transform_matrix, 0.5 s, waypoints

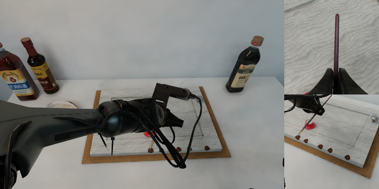R 126 -222 199, 77 45 -45, 51 -86 0, 99. L 359 -43 90, 57 -26 -78, -41 -91 0, 4. Camera 17 15 540, 70 1 -72, -1 -100 -2
right matrix: 0.387 0.507 0.770 0.126 0.229 -0.862 0.453 -0.222 0.893 0.001 -0.450 0.199; gripper: 0.099
left matrix: 0.709 -0.410 0.573 0.359 -0.319 -0.912 -0.258 -0.043 0.629 0.000 -0.778 0.090; gripper: 0.004

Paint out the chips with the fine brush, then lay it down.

right matrix: 0.388 0.507 0.770 0.126 0.228 -0.862 0.453 -0.222 0.893 0.000 -0.450 0.199; gripper: 0.100
left matrix: 0.707 -0.410 0.577 0.362 -0.312 -0.912 -0.265 -0.045 0.635 0.007 -0.772 0.086; gripper: 0.000
